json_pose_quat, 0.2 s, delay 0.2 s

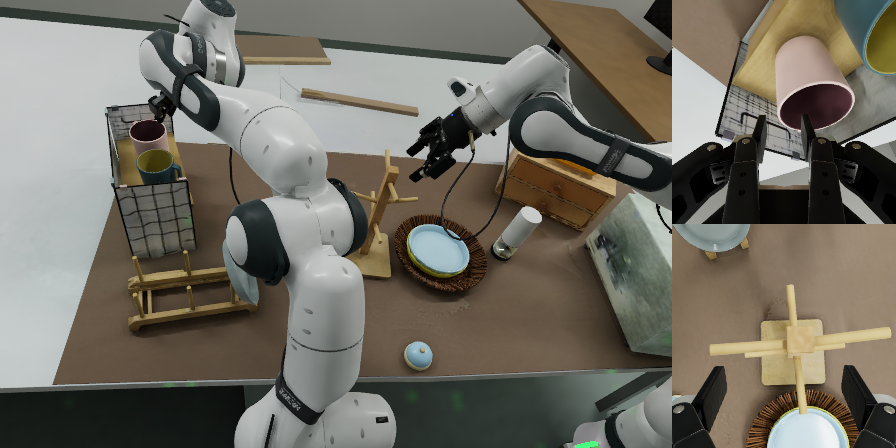R 503 155 347, 6 50 -86, 99 -16 -2, 85. L 718 702 277, 22 37 -90, -82 58 4, 33. Camera -212 522 966, 64 -21 -74, -11 -98 18
{"right": {"position": [0.503, 0.155, 0.347], "rotation": [0.178, -0.737, -0.623, -0.193], "gripper": 0.085}, "left": {"position": [0.718, 0.702, 0.277], "rotation": [0.188, -0.445, 0.867, 0.118], "gripper": 0.033}}

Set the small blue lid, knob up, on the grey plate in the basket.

{"right": {"position": [0.446, 0.136, 0.294], "rotation": [0.138, -0.743, -0.635, -0.157], "gripper": 0.087}, "left": {"position": [0.648, 0.661, 0.275], "rotation": [0.166, -0.401, 0.889, 0.150]}}
